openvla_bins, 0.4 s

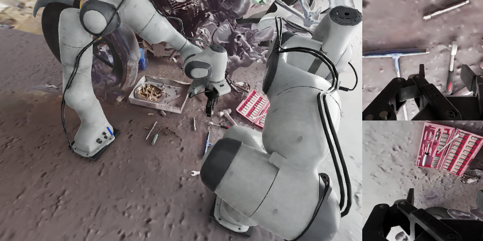R 460 -155 794, 23 26 94, -89 -33 31, 87. L 150 -46 1052, 1 70 71, 32 -68 66, 55. Camera 898, 1 -67 -74

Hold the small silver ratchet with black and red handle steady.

128 128 128 128 128 128 254 148 139 155 140 113 148 161
